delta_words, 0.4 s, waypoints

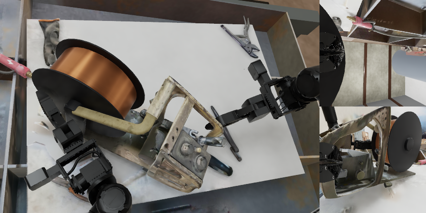R 321 671 254, -88 34 -34, 32 94 13, 0. L -133 701 310, -61 6 79, -4 -100 5, 0. Camera 850, 24 89 39, 97 -26 0

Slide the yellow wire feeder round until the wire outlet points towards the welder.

R right 2 down 6 near 23 tipnear 2 ccw 1 L right 18 up 8 away 19 tipaway 1 cw 4
